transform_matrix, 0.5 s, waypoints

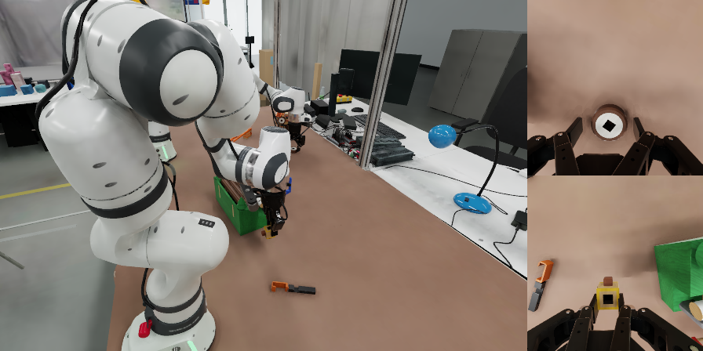R 310 -347 103, 0 0 -100, 3 100 0, 32. L 723 313 19, 0 0 -100, 43 -90 0, 76. Camera 53 -936 716, 30 79 -53, 93 -36 0
right matrix: -1.000 0.030 -0.003 0.310 0.030 1.000 0.000 -0.347 0.003 0.000 -1.000 0.103; gripper: 0.032
left matrix: 0.905 0.426 0.001 0.723 0.426 -0.905 0.000 0.313 0.001 0.000 -1.000 0.019; gripper: 0.076

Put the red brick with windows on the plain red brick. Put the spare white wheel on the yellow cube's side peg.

right matrix: -1.000 0.029 -0.003 0.310 0.029 1.000 0.000 -0.347 0.003 -0.001 -1.000 0.103; gripper: 0.000
left matrix: 0.904 0.427 0.000 0.724 0.427 -0.904 -0.002 0.312 -0.001 0.002 -1.000 0.019
